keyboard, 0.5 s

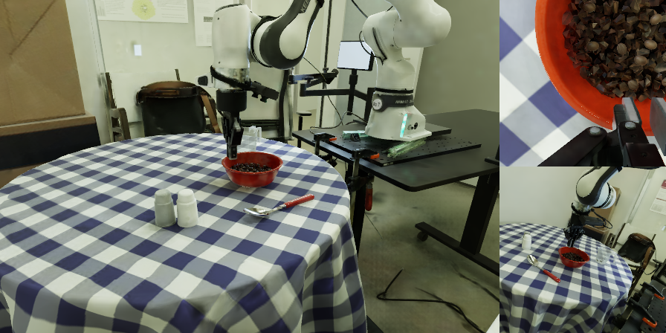R -47 267 766, 0 100 0, 32 0 -95, 16. Camera 347, 0 37 93, 100 0 0

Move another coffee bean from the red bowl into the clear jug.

> d6 f18 w3
